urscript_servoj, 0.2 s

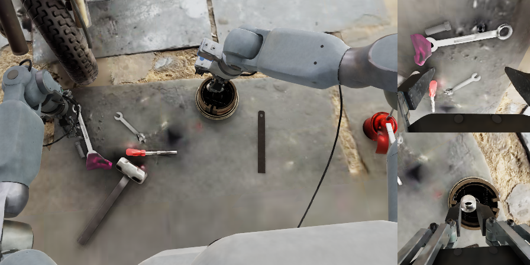R joints 13 72 -86 65 69 -41 -16, 537 -27 151, 10 20 -97, 91 -42 0, 23. L joints 36 -51 -4 -60 -143 -4 -76, 484 392 113, 2 -12 -99, 99 10 1, 100. Camera 110 57 1192, 26 -3 -96, -10 -99 0
servoj([0.2325, 1.2534, -1.4997, 1.1413, 1.2113, -0.7210, -0.2794]) # right
rq_move(196) # right
servoj([0.6221, -0.8852, -0.0681, -1.0544, -2.5040, -0.0715, -1.3311]) # left
rq_move(2) # left

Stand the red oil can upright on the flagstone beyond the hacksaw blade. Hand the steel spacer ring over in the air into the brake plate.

servoj([0.2495, 1.3566, -1.5934, 1.0263, 1.2701, -0.7223, -0.2839]) # right
rq_move(255) # right
servoj([0.5625, -0.9251, -0.0277, -0.9591, -2.4448, -0.1339, -1.3098]) # left
